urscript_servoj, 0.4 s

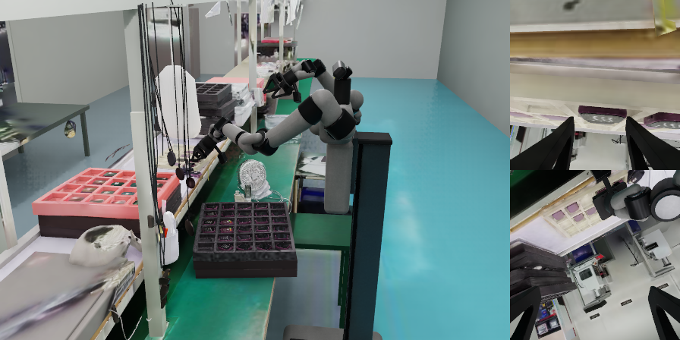R joints 42 72 126 -139 30 -39 -90, 279 -248 562, 79 2 -62, 29 87 39, 89. L joints -45 -16 -44 -62 -106 -34 -57, 598 -191 280, 65 -14 -74, 11 99 -9, 43. Camera 42 1792 968, 14 -93 -34, -99 -15 0
servoj([0.7338, 1.2637, 2.1948, -2.4283, 0.5173, -0.6788, -1.5694]) # right
rq_move(2) # right
servoj([-0.7778, -0.2831, -0.7636, -1.0859, -1.8443, -0.5962, -0.9908]) # left
rq_move(132) # left

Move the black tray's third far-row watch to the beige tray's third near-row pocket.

servoj([-0.7903, -0.2690, -0.7541, -1.1238, -1.8127, -0.6171, -1.0251]) # left
rq_move(133) # left
